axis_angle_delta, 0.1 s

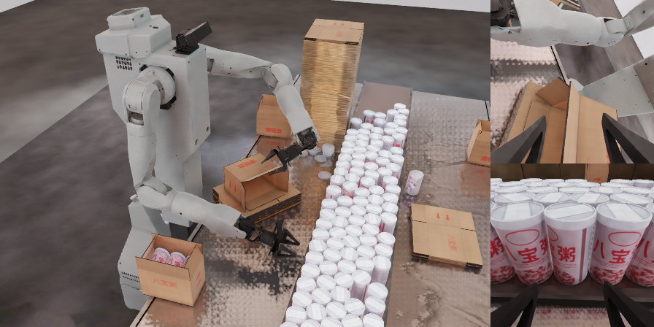R 650 -278 92, 97 4 -24, 4 -100 0, 66. L 455 -39 280, -71 -50 -49, -69 37 62, 58. Camera 889 -1514 1353, -28 78 -56, 94 34 0

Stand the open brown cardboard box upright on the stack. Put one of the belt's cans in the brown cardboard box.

right rotation: -0.83 0.29 -0.47 0.1; gripper: 6.7
left position: 2.1 5.0 -0.7; rotation: 0.58 -0.27 -0.77 26.7; gripper: 6.0
